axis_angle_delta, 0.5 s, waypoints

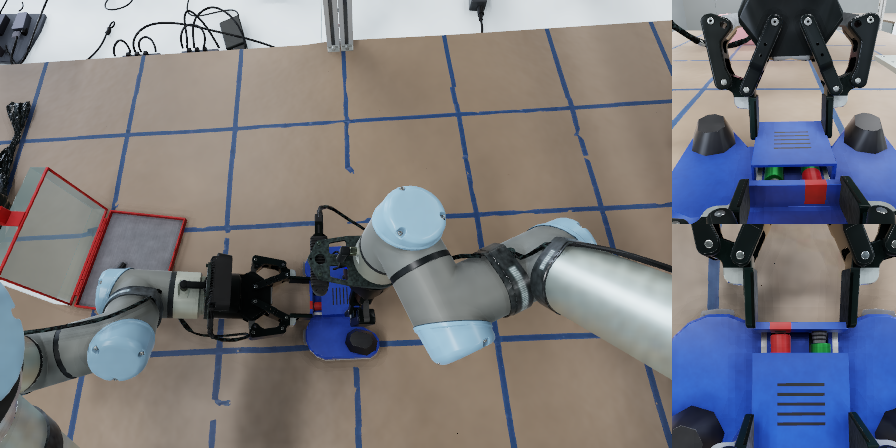R 388 1 56, -1 25 -97, 100 1 -1, 61. L 388 75 50, 1 -95 -30, -100 -1 0, 62. Camera 171 -12 823, 42 4 -91, -3 -100 -6

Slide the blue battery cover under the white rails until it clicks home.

right position: 0.0 0.9 0.0; rotation: -0.44 -0.41 -0.80 0.1; gripper: 2.1
left position: 0.0 0.0 0.0; rotation: 0.14 -0.90 -0.41 0.1; gripper: 2.2
